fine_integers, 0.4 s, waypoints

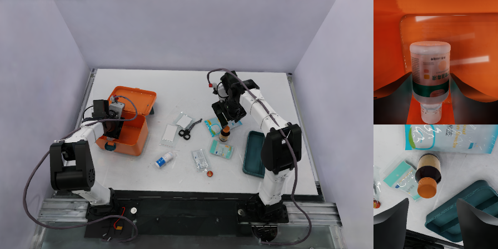R 355 -178 130, 20 11 -97, 49 -87 0, 60. L 339 355 47, 50 5 -86, -20 -96 -17, 45. Camera -165 0 978, 51 1 -86, 2 -100 0
35503,-17848,13043,-29685,-7780,-3427,5970,33930,35455,4723,-29018,3643,-7677,4460

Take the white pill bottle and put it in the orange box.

35596,-17755,13243,-29631,-7770,-3582,6006,35541,36743,3095,-28824,3707,-8546,5588
